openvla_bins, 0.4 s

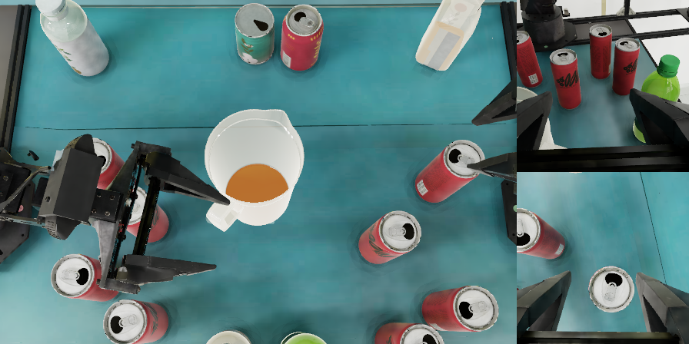R 264 -35 612, -54 12 83, 20 -94 27, 53. L -49 63 540, 97 22 14, -17 94 -28, 65. Camera 807, -1 -28 -96

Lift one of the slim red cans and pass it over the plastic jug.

143 136 160 128 126 134 254 128 128 128 128 128 128 255
